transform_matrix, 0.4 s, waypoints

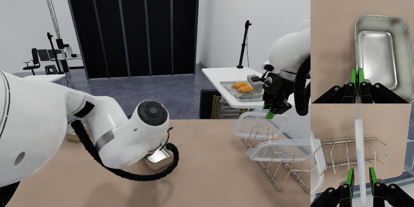R 543 -470 173, 20 8 -98, 98 -7 19, 33. L 439 39 51, 49 16 -86, 53 -84 15, 7. Camera -35 -45 502, 91 6 -42, 4 -100 -6
right matrix: 0.054 0.979 0.195 0.543 0.994 -0.071 0.083 -0.470 0.095 0.190 -0.977 0.173; gripper: 0.033
left matrix: 0.693 0.526 0.493 0.439 0.525 -0.837 0.155 0.039 0.494 0.151 -0.856 0.051; gripper: 0.007

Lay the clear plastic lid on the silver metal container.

right matrix: 0.054 0.979 0.199 0.544 0.994 -0.071 0.082 -0.470 0.094 0.193 -0.977 0.171; gripper: 0.000
left matrix: 0.693 0.526 0.493 0.439 0.525 -0.837 0.155 0.040 0.494 0.152 -0.856 0.051; gripper: 0.000
